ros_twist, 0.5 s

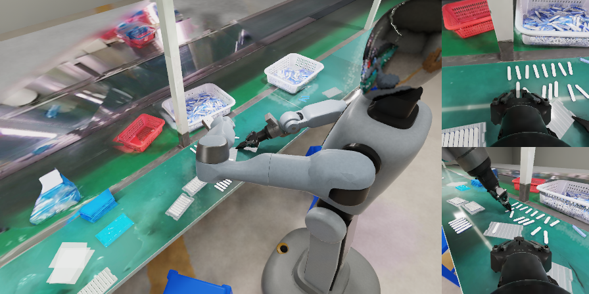R 524 -86 11, 64 50 -58, 61 -79 0, 0. L 626 42 11, 44 -11 -89, -23 -97 0, 17. Camera -13 731 1016, 43 -55 -72, -79 -61 0

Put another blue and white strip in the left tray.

right_twist: {linear: {x: 0.000, y: 0.000, z: 0.000}, angular: {x: 0.00, y: 0.00, z: 0.00}}
right_gripper: {position: 0.000}
left_twist: {linear: {x: -0.002, y: -0.001, z: 0.008}, angular: {x: 0.01, y: -0.01, z: 0.02}}
left_gripper: {position: 0.000}
